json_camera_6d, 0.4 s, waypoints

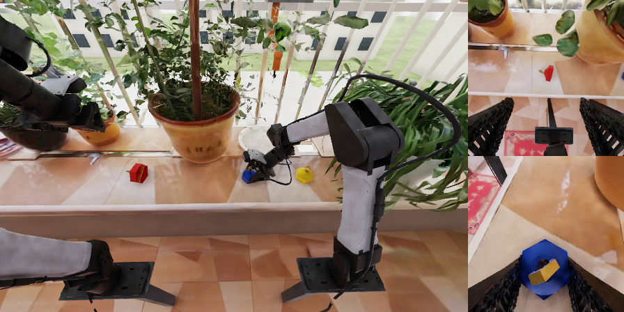R 64 77 688, -69 59 42, -19 -71 67, 56. L -386 -72 435, -3 32 95, 100 -1 4, 94. Camera 568, 1 -70 -72
{"right": {"position": [0.064, 0.077, 0.688], "rotation": [-0.698, -0.382, -0.606, -0.195, -0.712, 0.674], "gripper": 0.056}, "left": {"position": [-0.386, -0.072, 0.435], "rotation": [-0.025, -0.949, 0.316, 0.999, -0.014, 0.038], "gripper": 0.094}}

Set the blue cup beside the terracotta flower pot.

{"right": {"position": [0.064, 0.078, 0.686], "rotation": [-0.695, -0.391, -0.603, -0.195, -0.705, 0.682], "gripper": 0.015}, "left": {"position": [-0.386, -0.072, 0.435], "rotation": [-0.025, -0.949, 0.315, 0.999, -0.014, 0.038], "gripper": 0.094}}
